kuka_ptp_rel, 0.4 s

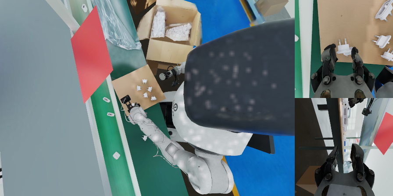R joints -119 -75 108 -61 -139 56 -73, 164 -297 12, 84 54 1, 0 -1 100, 40. L joints 70 -88 -50 -91 78 -12 -73, 374 -29 53, 26 -33 -91, -78 -63 0, 45. Camera 246 52 1007, 2 -16 -99, -100 -9 0

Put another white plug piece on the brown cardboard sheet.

R: GRIP(39.6)
L: PTP_REL {A1 -2.34, A2 -3.98, A3 1.93, A4 8.75, A5 2.16, A6 1.23, A7 4.76}
L: GRIP(0.0)
